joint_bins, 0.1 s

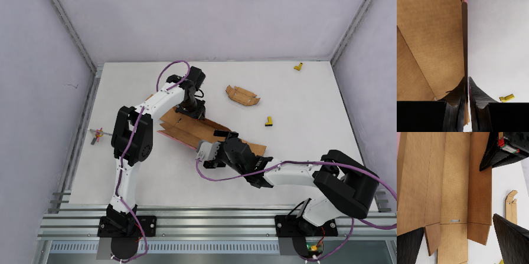R joints 56 86 33 28 14 -41, 278 -12 91, 69 59 -42, 67 -32 67, 85. L joints -29 126 106 -56 -1 -90, 408 45 61, 21 -11 -97, 85 -47 23, 2. Camera -167 21 946, 50 4 -87, 0 -100 -4

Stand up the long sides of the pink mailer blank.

128 128 128 128 128 128 255 128 127 128 128 127 127 0
